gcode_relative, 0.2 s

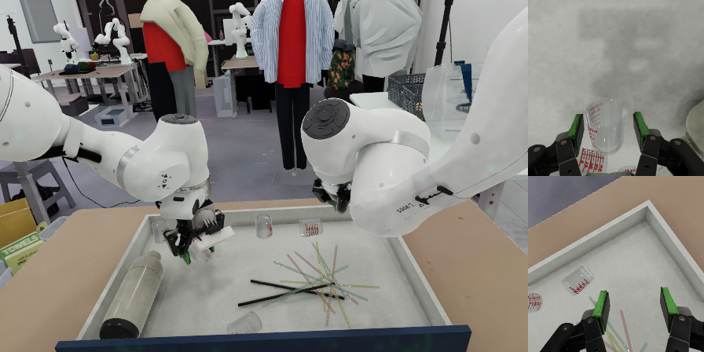R 563 -208 136, 56 -26 -79, -42 -91 0, 55. L 561 148 31, 9 6 -99, -60 80 0, 55. Camera -97 -48 556, 89 4 -45, 1 -100 -7

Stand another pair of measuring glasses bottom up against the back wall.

T1 G91 G1 X0.0 Y0.0 Z0.0 A0.0 B0.0 C0.0 S55.4
T2 G91 G1 X2.9 Y2.3 Z0.2 A-4.6 B6.1 C-0.6 S54.7
